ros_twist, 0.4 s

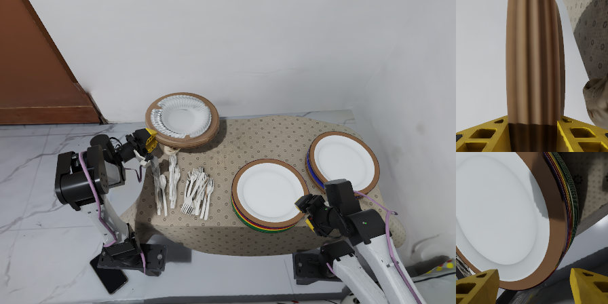R 134 -222 129, 36 36 -86, -61 -61 -51, 54. L 381 288 138, 69 -72 -8, -7 4 -100, 29. Camera -159 19 965, 51 1 -86, 5 -100 2

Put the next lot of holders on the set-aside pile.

right_twist: {linear: {x: 0.000, y: 0.001, z: 0.000}, angular: {x: 0.00, y: 0.00, z: 0.00}}
right_gripper: {position: 0.055}
left_twist: {linear: {x: 0.000, y: 0.000, z: 0.000}, angular: {x: 0.00, y: 0.00, z: 0.00}}
left_gripper: {position: 0.000}
